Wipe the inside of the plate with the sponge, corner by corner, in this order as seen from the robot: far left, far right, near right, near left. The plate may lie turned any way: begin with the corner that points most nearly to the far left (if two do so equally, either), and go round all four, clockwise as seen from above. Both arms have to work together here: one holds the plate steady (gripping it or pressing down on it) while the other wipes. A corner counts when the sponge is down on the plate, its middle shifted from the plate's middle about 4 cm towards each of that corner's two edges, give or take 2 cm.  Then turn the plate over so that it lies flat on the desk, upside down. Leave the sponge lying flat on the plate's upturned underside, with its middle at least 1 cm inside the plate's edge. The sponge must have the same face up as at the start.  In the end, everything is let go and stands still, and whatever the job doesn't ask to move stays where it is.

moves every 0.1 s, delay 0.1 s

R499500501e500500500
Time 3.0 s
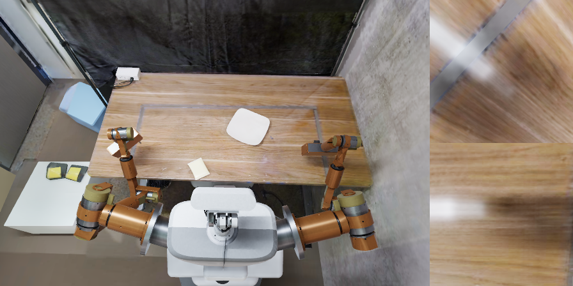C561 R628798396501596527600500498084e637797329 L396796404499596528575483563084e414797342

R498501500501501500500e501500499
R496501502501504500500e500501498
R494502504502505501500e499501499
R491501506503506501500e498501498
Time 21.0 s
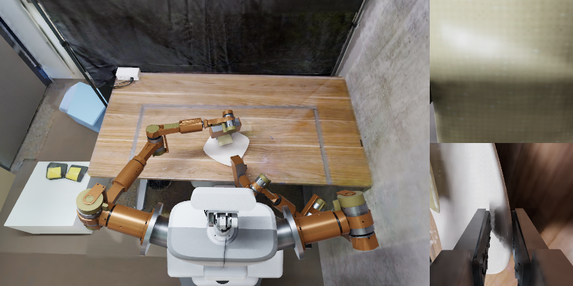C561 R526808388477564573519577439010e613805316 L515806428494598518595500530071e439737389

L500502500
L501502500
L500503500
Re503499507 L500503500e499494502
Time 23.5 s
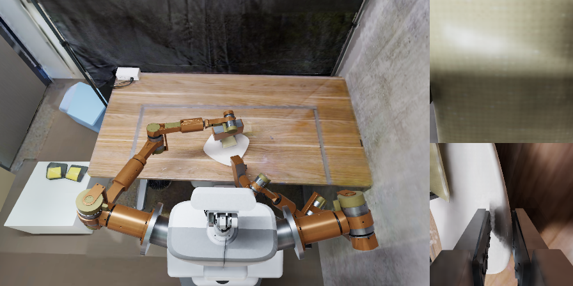C561 R526808388477564573519577439010e614805318 L521809425501599513595495531071e440735390

L511500493496501496500
L508500495497501497500
L508500494497500497500
L511500493496500496500e502495501
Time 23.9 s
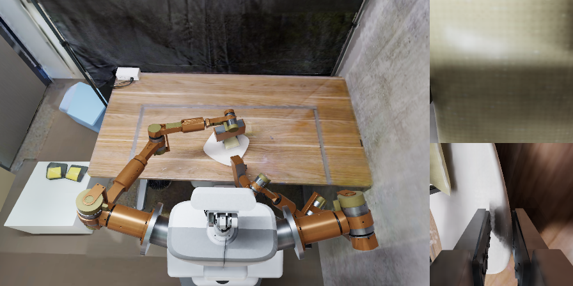C561 R526808388477564573519577439010e614805318 L525809422506600508595492531071e441735389

L508500495497500497500e502493502
L508498496497500497500
L510498494496501496500
L509499494496501497500
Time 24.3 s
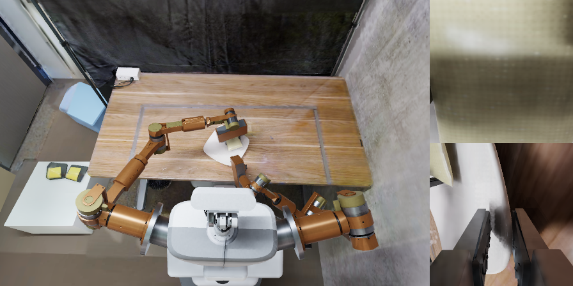C561 R526808388477564573519577439010e614805318 L529808420511599502595489531071e442734389

L507500495496500498500
L502500494
L497501493500500501500
L494502492501500503500e496493504
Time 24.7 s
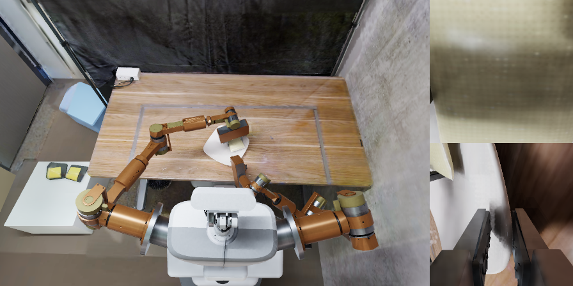C561 R526808388477564573519577439010e614805318 L531808418513599499594488531071e443734389

L493502490e496492504
L492501489500500503500
L492501488499500504500
L496501493
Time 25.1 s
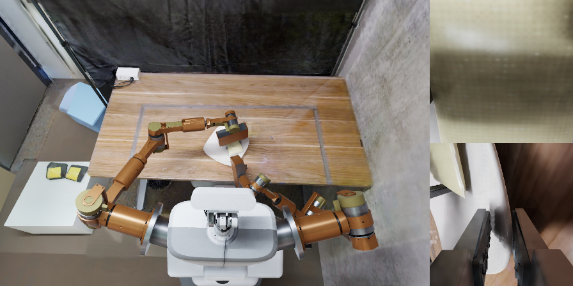C561 R526808388477564573519577439010e614805318 L528809413508600499595493530071e441733390

L495501493
L492501489499500502500
L495501492
L495501492499500502500
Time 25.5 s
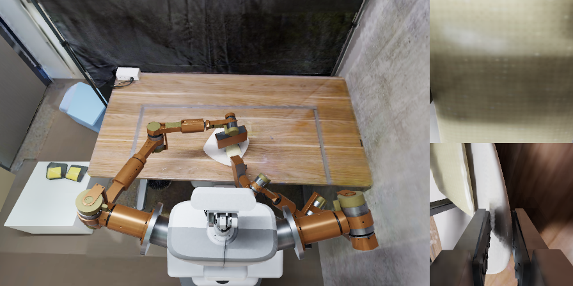C561 R526808388477564573519577439010e614805318 L526809410506600498595495530071e440733390

L492501489498500503500e497495503
L495500493e498493503
L495499493
L493500490498500502500
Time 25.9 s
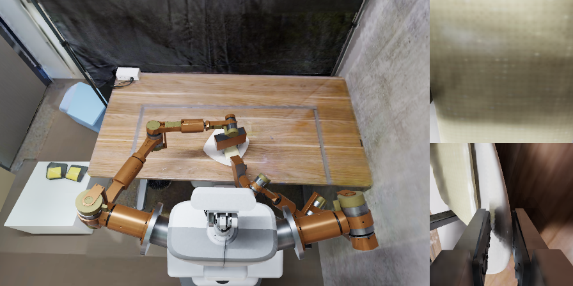C561 R526808387476564573519577439010e614805318 L524809406503600497595498530071e439732391

L493500491497500502500
L495500492
L494500497499500502500
L493501501
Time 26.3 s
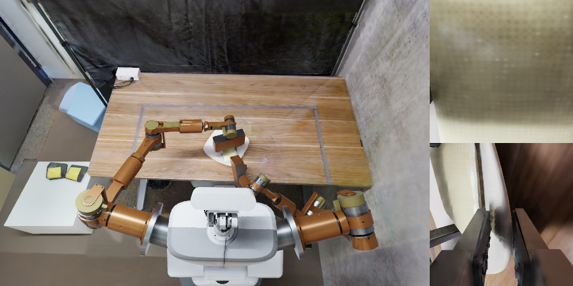C561 R525808387476564573519577439010e614805318 L521809404501600494595501531071e438732391

L490501503501501502500
L488500505501501503500
L486500505500500504500
L486500506500500503500
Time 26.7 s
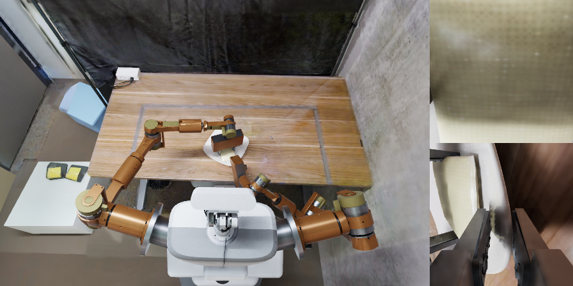C561 R525808387476564573519577439010e614805318 L517809405497600494595505531071e437731392

L492500503
L492500503500500502500e497493503
L488500505499500503500e496493503
L490499504
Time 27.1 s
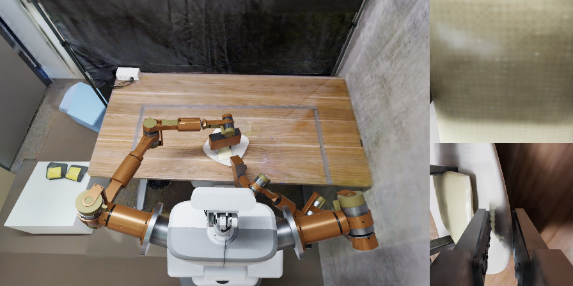C561 R525808387476564573519577439010e614805318 L513809407494600494595507529071e436729393

L490500504499500502500
L488499505
L491499503
L491500503499499502500
